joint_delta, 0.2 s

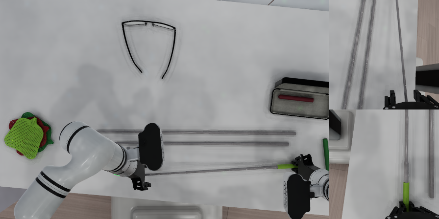R joints 22 72 -133 -83 -115 -62 115, 255 -350 16, 0 2 -100, 100 4 0, 11. L joints -58 -110 119 44 102 87 -130, 237 64 59, -41 -25 -88, -89 -9 44, 45. Camera 454 -5 860, -5 2 -100, 1 -100 -2

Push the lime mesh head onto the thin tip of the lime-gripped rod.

R497497505517517506477489 L497498499496499502500501
